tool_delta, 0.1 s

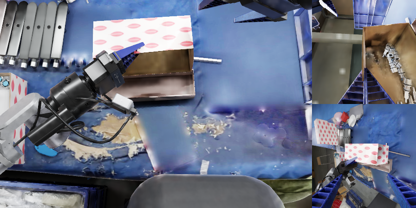R 100 558 283, -64 75 17, 76 64 4, 99. L -60 691 269, 81 5 58, 1 99 -11, 3. Camera 865, -4 98 19, 100 4 0

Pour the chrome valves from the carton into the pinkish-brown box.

R500500500500500500501 L499501500500500501497
